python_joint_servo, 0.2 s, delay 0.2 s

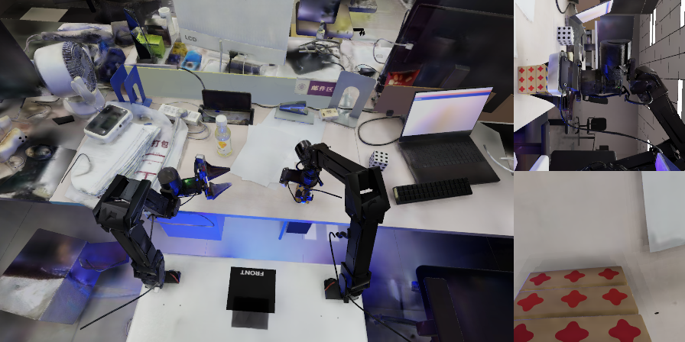R joints 20 113 78 -56 1 -56, 337 -182 30, -1 -1 -100, 97 -24 0, 57. L joints -9 94 22 75 62 -89, 300 101 165, 34 -94 0, 0 0 100, 87. Camera -182 0 941, 55 0 -83, 5 -100 3
right.servo_j([0.340, 1.972, 1.366, -0.973, 0.010, -0.979])
right.gripper.move(0.057)
left.servo_j([-0.158, 1.633, 0.379, 1.303, 1.078, -1.562])
left.gripper.move(0.087)

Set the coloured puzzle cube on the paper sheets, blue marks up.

right.servo_j([0.340, 1.972, 1.362, -0.969, 0.010, -0.979])
right.gripper.move(0.088)
left.servo_j([-0.158, 1.633, 0.374, 1.284, 1.097, -1.556])
left.gripper.move(0.088)
